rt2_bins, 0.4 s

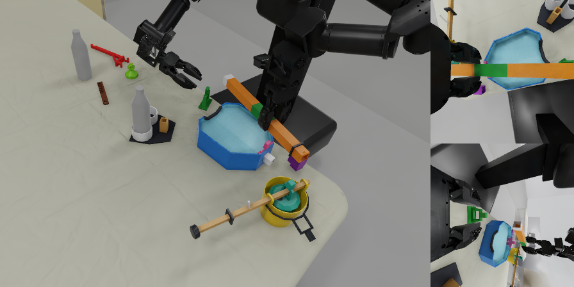R 267 -97 98, -46 81 -35, 87 50 1, 47. L 286 301 184, 1 9 -100, -98 17 0, 33. Camera 989 687 865, -52 -46 -72, -75 65 13

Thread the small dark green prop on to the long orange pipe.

0 127 127 126 128 130 130 105 128 128 128 128 128 128 255
